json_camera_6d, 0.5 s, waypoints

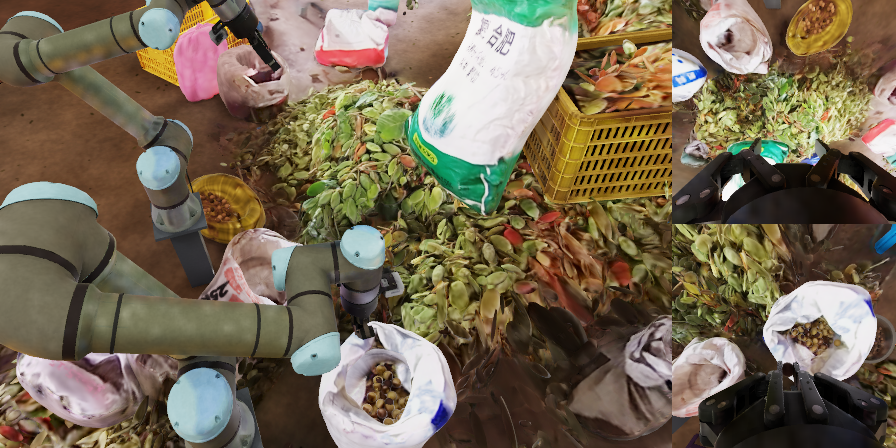R 49 230 966, 2 64 77, 28 74 -61, 19. L -174 -451 1190, 45 42 79, -36 -72 60, 88. Camera 1368, 1 -65 -76
{"right": {"position": [0.049, 0.230, 0.966], "rotation": [0.960, -0.229, 0.163, 0.280, 0.738, -0.615], "gripper": 0.019}, "left": {"position": [-0.174, -0.451, 1.190], "rotation": [-0.817, 0.550, 0.172, -0.359, -0.719, 0.595], "gripper": 0.088}}

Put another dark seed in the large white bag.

{"right": {"position": [0.091, 0.370, 1.035], "rotation": [0.994, 0.107, -0.022, -0.092, 0.715, -0.693], "gripper": 0.008}, "left": {"position": [-0.174, -0.451, 1.190], "rotation": [-0.817, 0.550, 0.172, -0.359, -0.719, 0.595], "gripper": 0.088}}
